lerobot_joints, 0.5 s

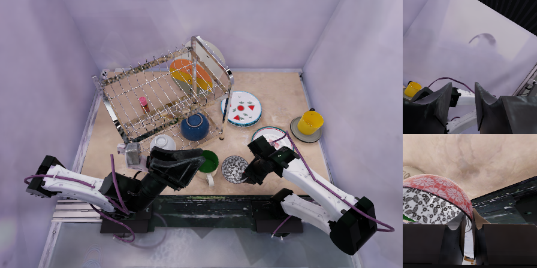R joints 34 54 36 -58 -4 76, 112 -171 85, 17 20 -97, -63 -73 -26, 7. L joints -102 50 37 60 -40 -10, 48 17 460, 53 -64 56, -80 -15 58, 35. Camera -172 8 955, 49 0 -87, 0 -100 0
{"right_j1.pos": 34.3, "right_j2.pos": 53.6, "right_j3.pos": 36.0, "right_j4.pos": -58.0, "right_j5.pos": -3.9, "right_j6.pos": 75.7, "right_grip.pos": 8, "left_j1.pos": -101.5, "left_j2.pos": 50.2, "left_j3.pos": 36.8, "left_j4.pos": 59.9, "left_j5.pos": -40.1, "left_j6.pos": -10.2, "left_grip.pos": 40}

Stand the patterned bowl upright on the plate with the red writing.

{"right_j1.pos": 33.6, "right_j2.pos": 53.6, "right_j3.pos": 37.9, "right_j4.pos": -60.7, "right_j5.pos": -4.5, "right_j6.pos": 74.7, "right_grip.pos": 0, "left_j1.pos": -101.5, "left_j2.pos": 50.2, "left_j3.pos": 36.8, "left_j4.pos": 59.9, "left_j5.pos": -40.1, "left_j6.pos": -10.2, "left_grip.pos": 40}
